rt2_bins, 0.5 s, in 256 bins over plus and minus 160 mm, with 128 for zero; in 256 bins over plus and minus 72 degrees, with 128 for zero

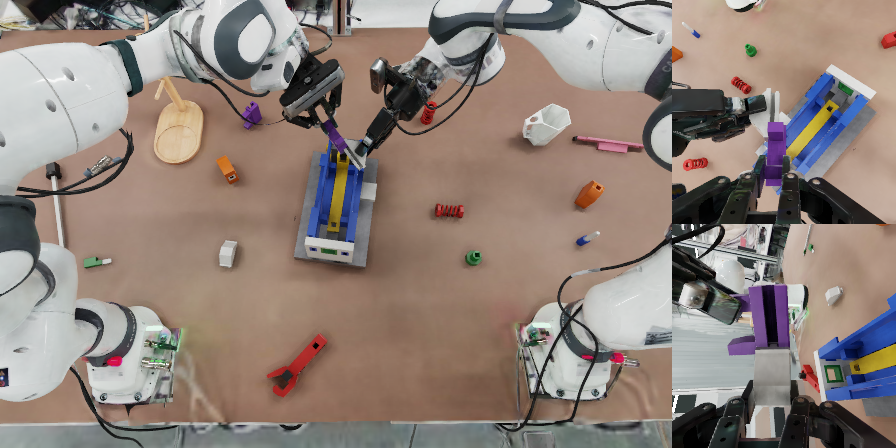R 351 -36 286, -71 64 -29, 29 -10 -95, 32. L 391 39 331, -18 -39 -90, -53 81 -25, 17. Camera -86 22 1039, 34 0 -94, -1 -100 0

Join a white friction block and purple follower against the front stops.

0 134 131 131 129 141 132 255 127 128 128 128 128 128 255
